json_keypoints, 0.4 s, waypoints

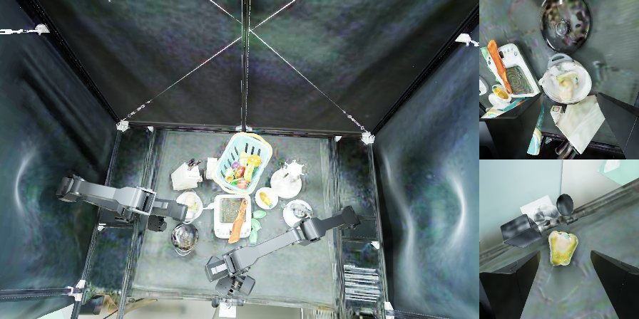R -261 29 67, -36 20 -91, 46 89 1, 64. L -3 244 155, 14 -31 -94, 25 93 -27, 69. Camera -264 -28 1331, 38 2 -93, 3 -100 -1
{"right": {"points": [-217.2, 5.8, 176.4, -280.4, -7.8, 66.9, -241.6, 66.7, 67.5]}, "left": {"points": [-18.9, 281.1, 268.0, 8.5, 285.7, 143.1, -13.9, 203.1, 166.7]}}

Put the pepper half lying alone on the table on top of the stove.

{"right": {"points": [-227.8, 11.6, 123.9, -291.0, -1.4, 14.4, -251.5, 72.5, 14.9]}, "left": {"points": [-19.0, 280.9, 268.1, 8.6, 286.1, 143.1, -14.0, 202.7, 166.8]}}
